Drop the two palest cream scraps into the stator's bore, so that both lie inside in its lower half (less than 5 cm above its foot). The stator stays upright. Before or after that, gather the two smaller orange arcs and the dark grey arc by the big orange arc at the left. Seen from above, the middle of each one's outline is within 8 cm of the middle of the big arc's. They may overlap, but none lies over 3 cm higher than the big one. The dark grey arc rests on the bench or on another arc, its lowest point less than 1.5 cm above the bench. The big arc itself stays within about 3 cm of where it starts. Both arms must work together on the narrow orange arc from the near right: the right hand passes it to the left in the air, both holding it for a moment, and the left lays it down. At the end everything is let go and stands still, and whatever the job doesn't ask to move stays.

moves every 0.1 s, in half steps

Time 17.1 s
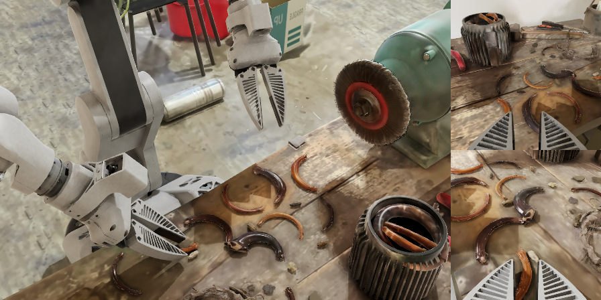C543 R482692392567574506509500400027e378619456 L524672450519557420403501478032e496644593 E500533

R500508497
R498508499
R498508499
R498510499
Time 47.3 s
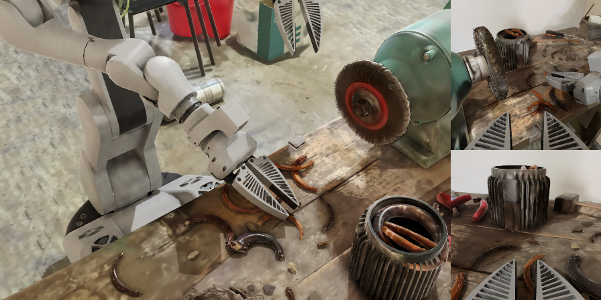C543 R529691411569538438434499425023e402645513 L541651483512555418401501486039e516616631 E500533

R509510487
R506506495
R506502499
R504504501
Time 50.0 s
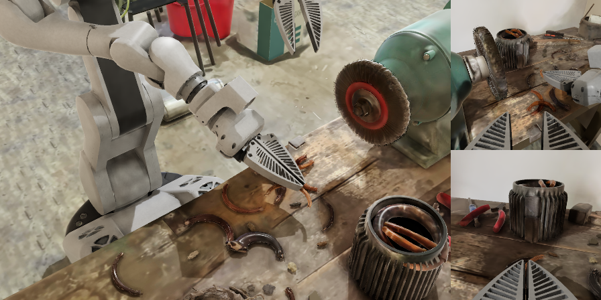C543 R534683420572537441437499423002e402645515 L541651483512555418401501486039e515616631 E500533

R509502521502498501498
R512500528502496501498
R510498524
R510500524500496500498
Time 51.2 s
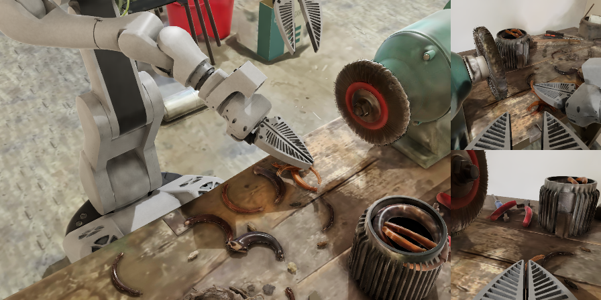C543 R540684435576538447443500418002e401645519 L541651483512555418401501486039e515616631 E500533

R514500528500496500498
R513500527500494500498
R511502523
R510504524500496500498
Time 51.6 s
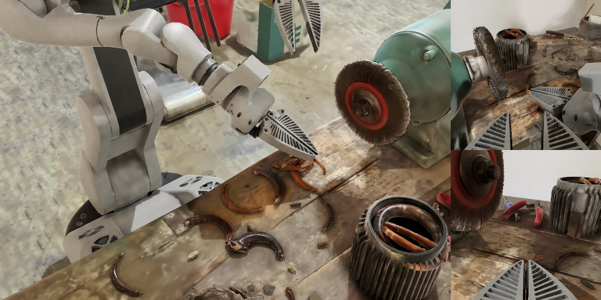C543 R542684440577538449445500416002e401645520 L541651483512555418401501486039e515616631 E500533

R510506527500496500498
R511506525500496500498
R511504523
R511504523501496498498
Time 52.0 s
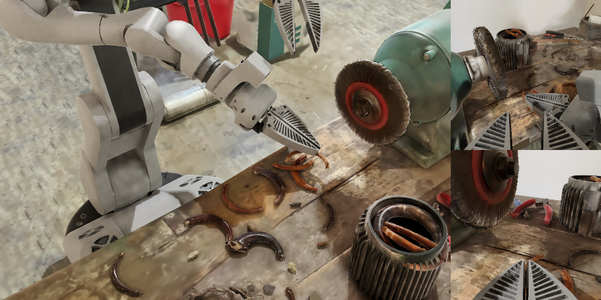C543 R544685445579538451447500415002e401645521 L541651483512555418401501486039e515616631 E500533

R511508525
R510510527500494500498
R511508523
R509514519500496500498
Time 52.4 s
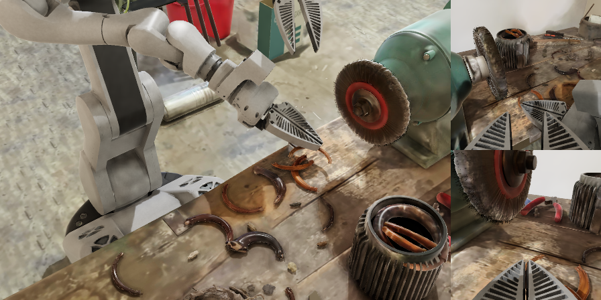C543 R546687450580538453450500414002e400645522 L541651483512555418401501486039e515616631 E500533

R510518517500496500498
R510520517500494500498
R509514514
R505512504
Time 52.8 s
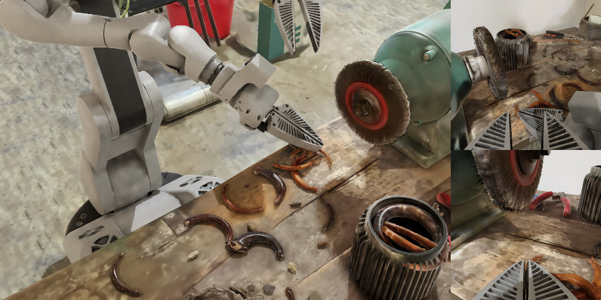C543 R547691454581538456452500412002e401645522 L541651483512555418401501486039e515616631 E500533

R503510500
R504508498
R504504498
R503506500
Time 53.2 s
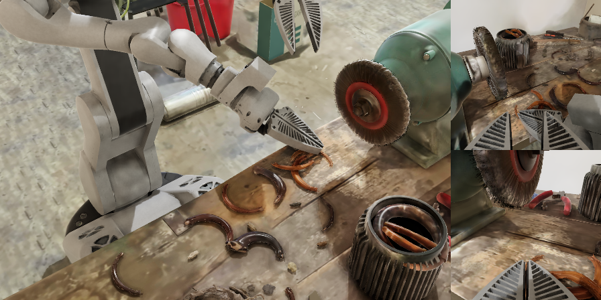C543 R548692453581538455452500412002e401645521 L541651483512555418401501486039e515616631 E500533

R502506501
R502506501500500500514
R502506501500500500514
R500506500502498501512
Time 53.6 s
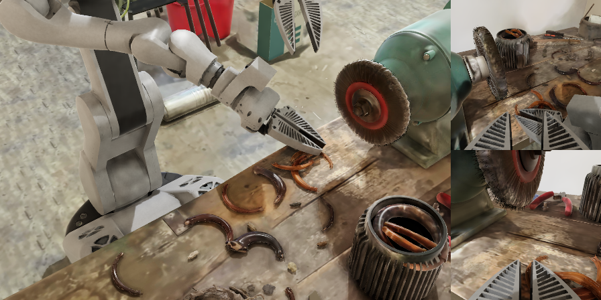C543 R548692454582537456452500412014e401645522 L541651483512555418401501486039e515616631 E500533

R497506498
R498504496
R498504496
R498504496
R498494496
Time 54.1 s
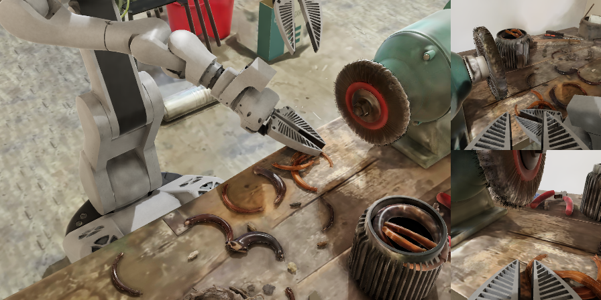C543 R548692454582538456453500412015e401645520 L541651483512555418401501486039e515616631 E500533

R500482497
R483452473506490509530
R463430446509480519530
R454414430506474522517
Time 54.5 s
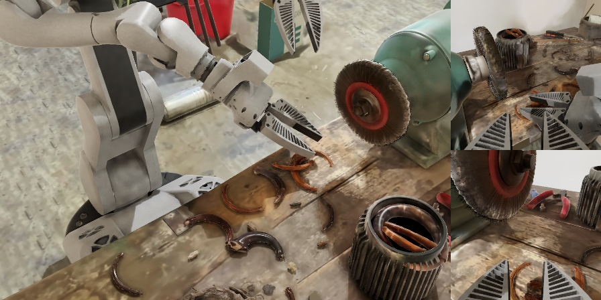C543 R543683447581547466461501408042e400645513 L541651483512555418401501486039e516616631 E500533

R457414437507472525500
R476442458502484514500
R497470480498496503500
R503494502
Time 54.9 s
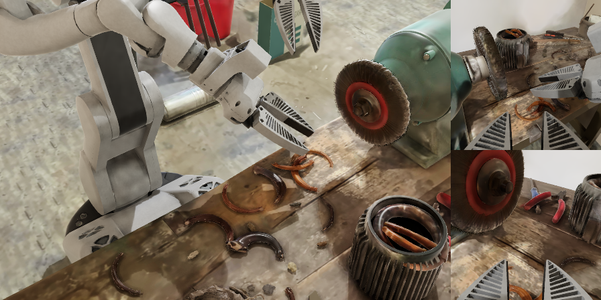C543 R538675440579555474469500405044e402645498 L541651483512555418401501486039e516616631 E500533

R503496502
R503494502
R503494502
R503496502
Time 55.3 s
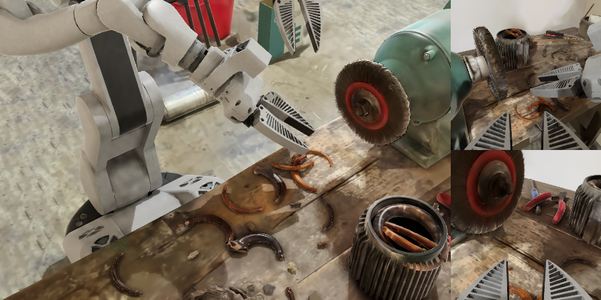C543 R539674440580555475470500405044e402645498 L541651483512555418401501486039e516616631 E500533

hold
hold
R496508492500498500500e493500493
R482528467500494503500e484496471
R456552424500492507500e471490445
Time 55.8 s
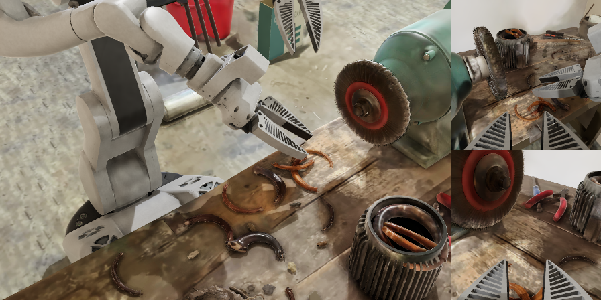C543 R537678437580556478473501404044e400644494 L541651483512555418401501486039e516616631 E500533

R432560386499490512500e463482424
R411552364501490513500e459472414
R397532352499492512500e457466412
R394514359499494509500e457462422
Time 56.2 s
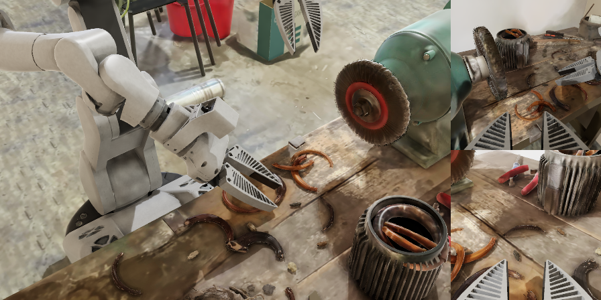C543 R520686413577562485480501402044e393639479 L541651483512555418401501486039e516616631 E500533

R407500383497496508500e466466438
R437494423e478476459
R473496463e491488481
R491498489
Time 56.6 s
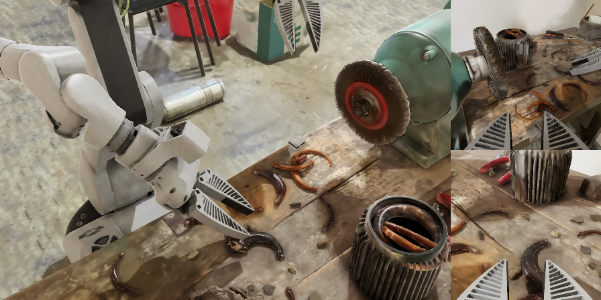C543 R510686401575564485482499402044e389635472 L541651483512555418401501486039e516616631 E500533

R498498496
R498498496
R498498496
R498498496
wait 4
R510508497
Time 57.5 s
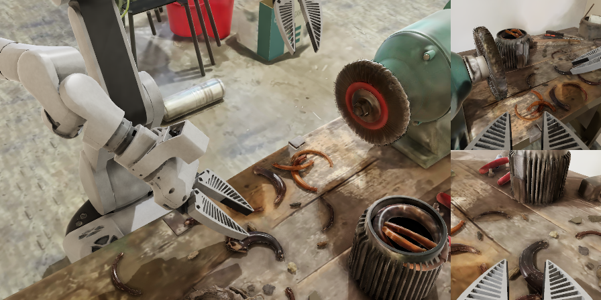C543 R509686400576564485481499402044e389635472 L541651483512555418401501486039e516616631 E500533

R519514494
R525516496
R523516492
R520520492500500500500
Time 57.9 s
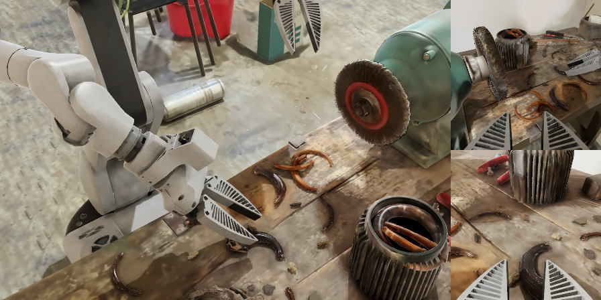C543 R513689399576564486482500402044e392635471 L541651483512555418401501486039e516616631 E500533

R517522493
R512516494
R508512499
R504510498
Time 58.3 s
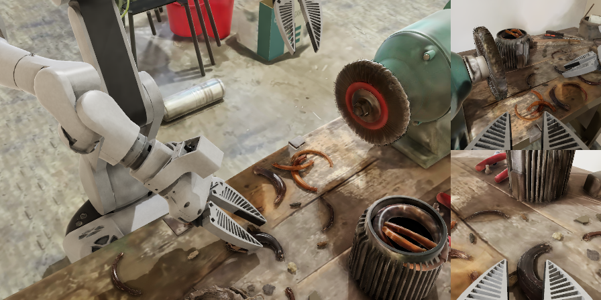C543 R515691399576563486482501402044e394635471 L541651483512555418401501486039e516616631 E500533

R503510500
R501508498
R501506498
R500508500
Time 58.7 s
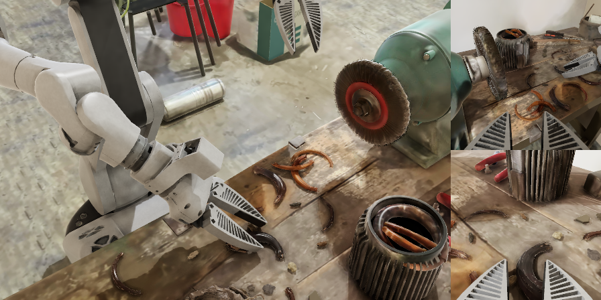C543 R515692399576563486482500402044e395635471 L541651483512555418401501486039e516616631 E500533

R500510500
R500512500
R500512500
R499512502500500503495
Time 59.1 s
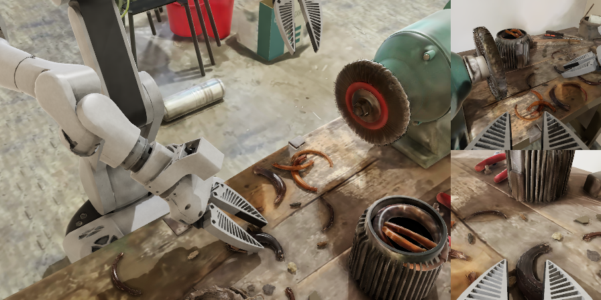C543 R516692398577563486482500402044e395635472 L541651483512555418401501486039e516616631 E500533

R499512502500502503495
R498512503500502503492
R498512506500500503492
R496512505500500503492
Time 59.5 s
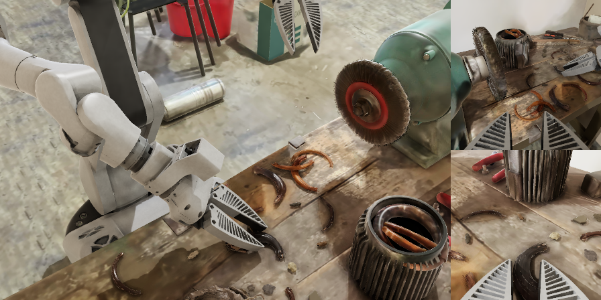C543 R516692398576563485481500402032e395635472 L541651483512555418401501486039e516616631 E500533

R498512506500500503492
R498510506500500503492
R498510506500498503492
R496510505502500501492
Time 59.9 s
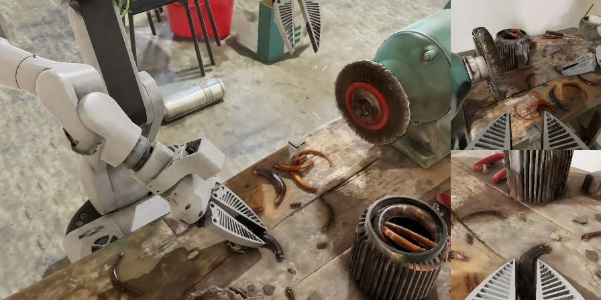C543 R516692398576563485481500402021e395635472 L541651483512555418401501486039e516616631 E500533

R498510503502500501492
R496508502500500503492
R496508502500500503495
R496508502502500501495
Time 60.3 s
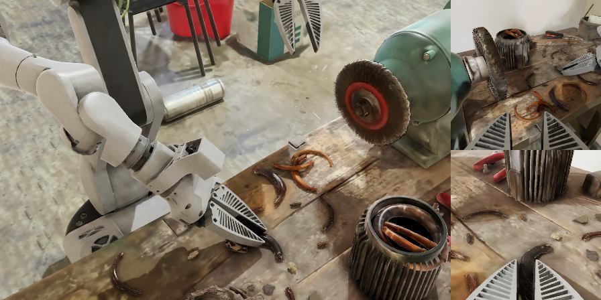C543 R516692398576563485481500402019e395635472 L541651483512555418401501486039e516616631 E500533

R496498502502500501506
R496488502
R507474510502516501500
R521462515500532500500
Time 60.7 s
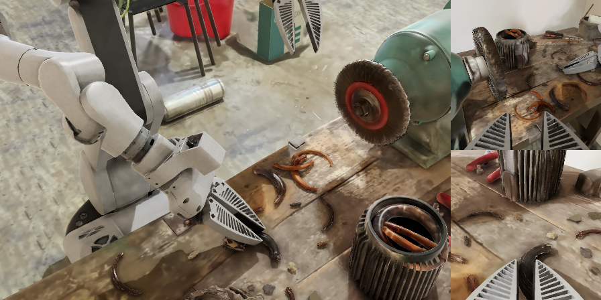C543 R515689398573565479473499404019e396637474 L541651483512555418401501486039e516616631 E500533

R534458535501534498500
R536458536502534497500
R525472520501520496500
R513488509500506497500
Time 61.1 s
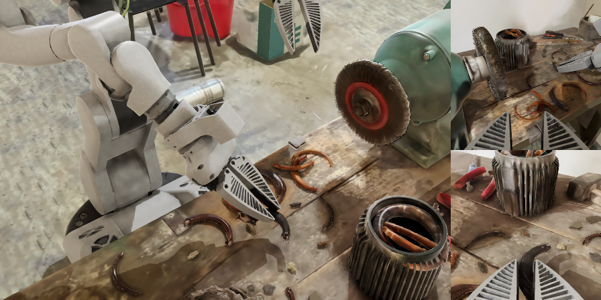C543 R520684405569564467456500410019e404641485 L541651483512555418401501486039e516616631 E500533

R499494492
R500492493
R500494493
R500494493
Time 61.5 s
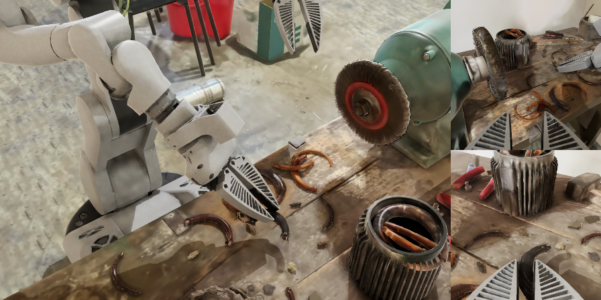C543 R520684404569564466456500410019e405641486 L541651483512555418401501486039e516616631 E500533

R500494493
R501496496
R501498496
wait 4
R510502507e506500502
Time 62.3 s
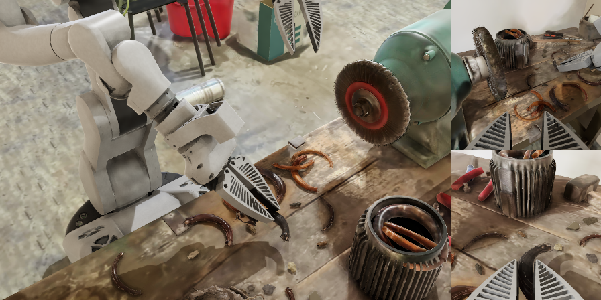C543 R520683404569564465455499411019e405641486 L541651483512555418401501486039e516616631 E500533

R537508527501502498500e522502511
R574516561e539502521
R603514589504502498500e556500528
R613504603e564496531
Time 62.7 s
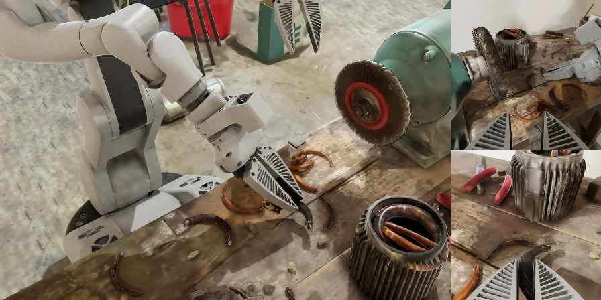C543 R534687416568564464453500412019e412642491 L541651483512555418401501486039e516616631 E500533

R611494609e564494534
R599488606501500498500e558492532
R579486589e547492527
R550488558500500500500e530494517
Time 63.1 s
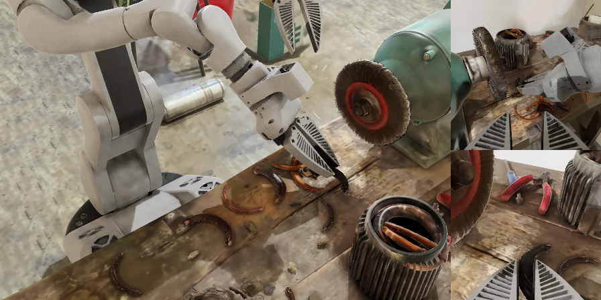C543 R551685433567564463452499412019e422640496 L541651483512555418401501486039e516616631 E500533

R522494528e513496507
R507498510
R503500507
R504502508
R504502508
R503502507
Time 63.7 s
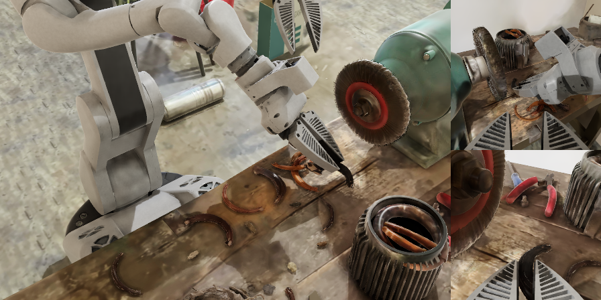C543 R553684435567564463452499412019e424640497 L541651483512555418401501486039e516616631 E500533

R503502507
R502502504
hold
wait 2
R504512498
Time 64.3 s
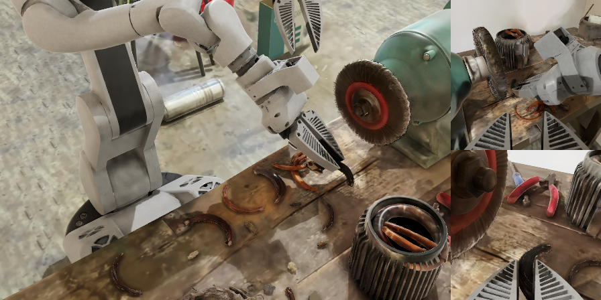C543 R553685436567564463452500412019e424640497 L541651483512555418401501486039e516616631 E500533

R508522496
R512526494
R510524490
R507520490
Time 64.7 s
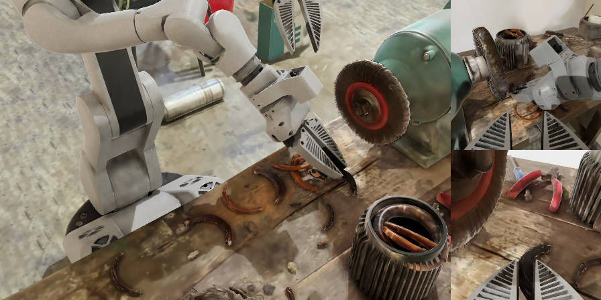C543 R555690435567564464453500412019e424640496 L541651483512555418401501486039e516616631 E500533

R503516492
R501510496
R499508494
R499506494
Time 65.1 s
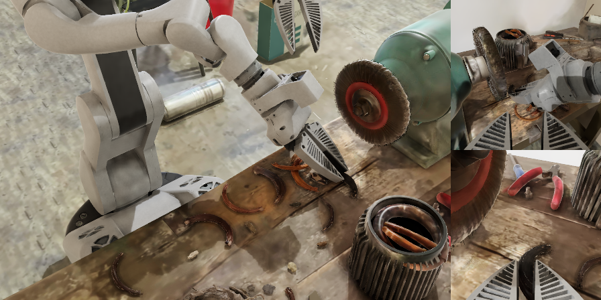C543 R556692435568564464453500412019e424640496 L541651483512555418401501486039e516616631 E500533

R498506496
R498504496498500499514
R498502496498500499514
R495504496497500500510
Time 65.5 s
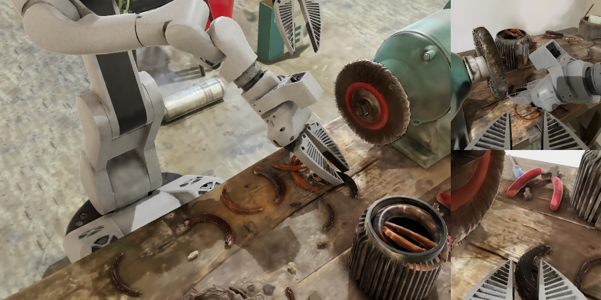C543 R556692435568563463453500412030e424640496 L541651483512555418401501486039e516616631 E500533

R497504498
R497504498
hold
hold
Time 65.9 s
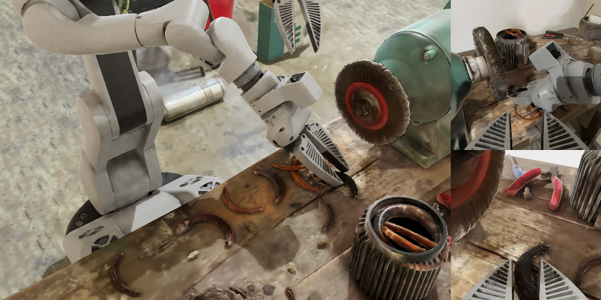C543 R556692435568563463453500412031e424640497 L541651483512555418401501486039e516616631 E500533

R498482499
R498464499
R484440471502516501500
R470426449504532501500
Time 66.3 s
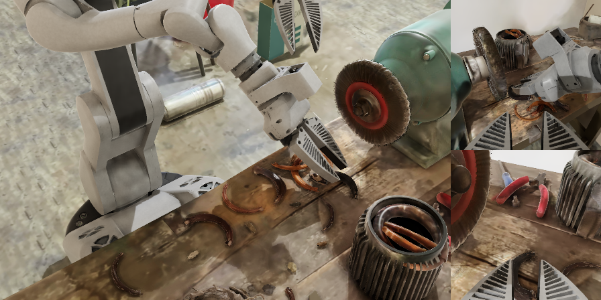C543 R552684429564564457445498416032e426639498 L541651483512555418401501486039e516616631 E500533

R483452476503520500500
R501486508
R503502507
R502502504
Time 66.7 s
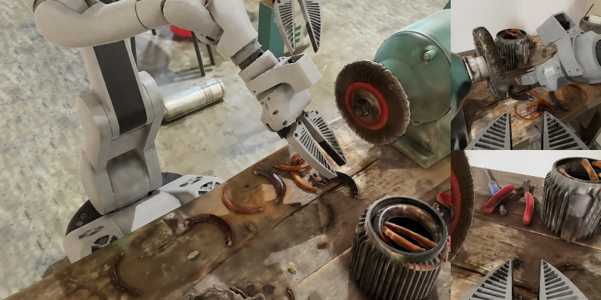C543 R551680428562564454441499419032e429638500 L541651483512555418401501486039e516616631 E500533

R502500504
hold
hold
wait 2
R473512449502512501500e498500486
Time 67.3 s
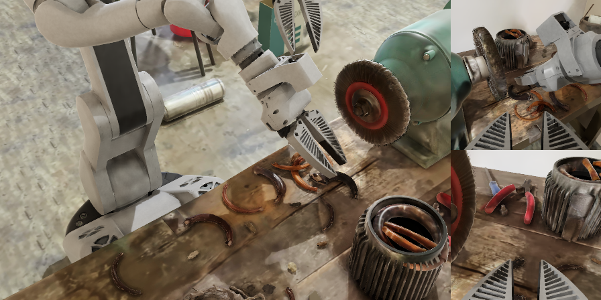C543 R550680427561565454440500420032e429638499 L541651483512555418401501486039e516616631 E500533

R403530337503536502500e487500453
R335532246502556504500e475498425
R387516332499536504500e482498450
R425504396499522502500e487498466
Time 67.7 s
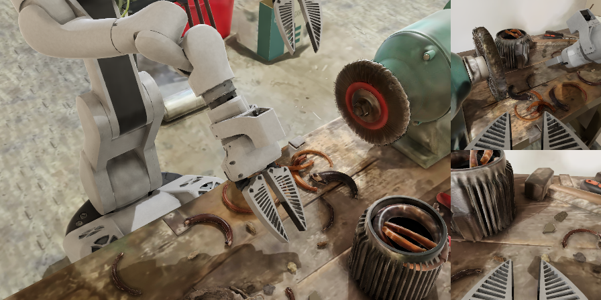C543 R528686395546567441421500438032e426638491 L541651483512555418401501486039e516616631 E500533

R464500447500512497500e493500483
R477496466497508500500
R497498493
R499498494
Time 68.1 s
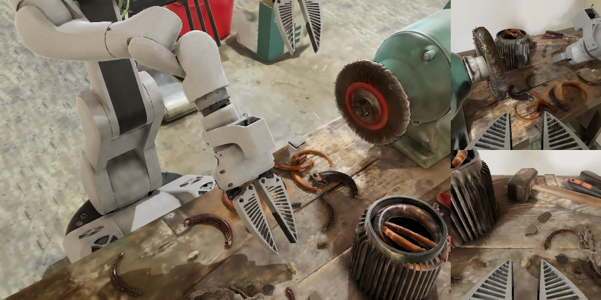C543 R524686390543567439419500442032e426638489 L541651483512555418401501486039e516616631 E500533

R499498494
R499496494
R500498497
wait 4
R505506489
R513512482
R517514483
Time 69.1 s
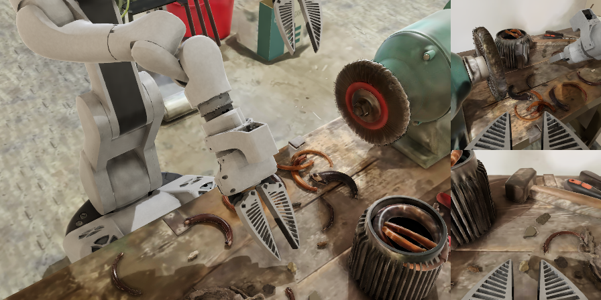C543 R525687387543567439418499442032e427637488 L541651483512555418401501486039e516616631 E500533

R516516484
R513520485
R512520487
R507514490
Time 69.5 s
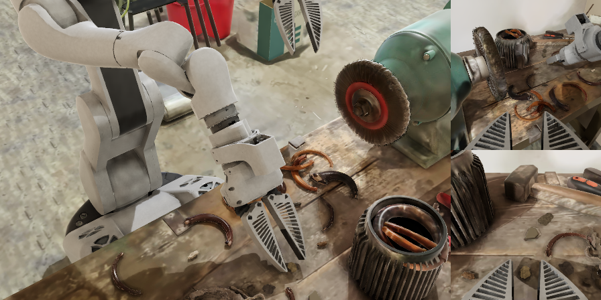C543 R528691385543567439418499442032e429635486 L541651483512555418401501486039e516616631 E500533

R504510495
R503508500
R502508501
R502506501
